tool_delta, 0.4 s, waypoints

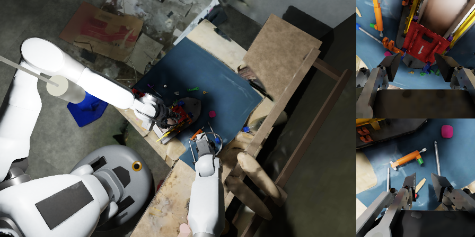R 144 984 15, 9 93 36, 94 -20 27, 29. L -7 969 153, 39 92 7, -80 30 51, 62. Camera 1087, 0 99 13, 100 0 0

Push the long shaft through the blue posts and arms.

R492554548498476486499 L507499497509505472499
